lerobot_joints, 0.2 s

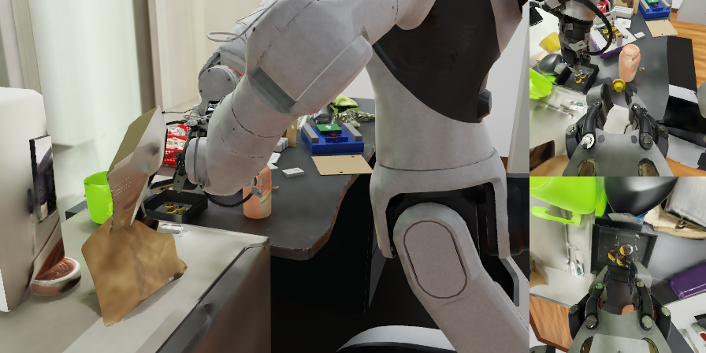R joints 10 -99 -47 -66 74 29 8, 477 91 66, 35 25 -90, 20 -96 -18, 34. L joints 60 -14 -21 -111 52 -22 19, 304 158 151, 32 -87 -38, -94 -34 0, 21. Camera -169 1136 543, 36 -86 -35, -92 -39 -1
{"right_j1.pos": 9.6, "right_j2.pos": -99.4, "right_j3.pos": -47.5, "right_j4.pos": -65.6, "right_j5.pos": 73.7, "right_j6.pos": 29.5, "right_j7.pos": 7.9, "right_grip.pos": 28, "left_j1.pos": 59.5, "left_j2.pos": -14.1, "left_j3.pos": -20.6, "left_j4.pos": -110.5, "left_j5.pos": 51.9, "left_j6.pos": -21.5, "left_j7.pos": 18.6, "left_grip.pos": 17}

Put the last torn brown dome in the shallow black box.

{"right_j1.pos": 11.5, "right_j2.pos": -90.1, "right_j3.pos": -44.0, "right_j4.pos": -74.0, "right_j5.pos": 70.7, "right_j6.pos": 23.3, "right_j7.pos": 8.5, "right_grip.pos": 29, "left_j1.pos": 59.5, "left_j2.pos": -14.1, "left_j3.pos": -20.6, "left_j4.pos": -110.5, "left_j5.pos": 51.9, "left_j6.pos": -21.5, "left_j7.pos": 18.6, "left_grip.pos": 8}
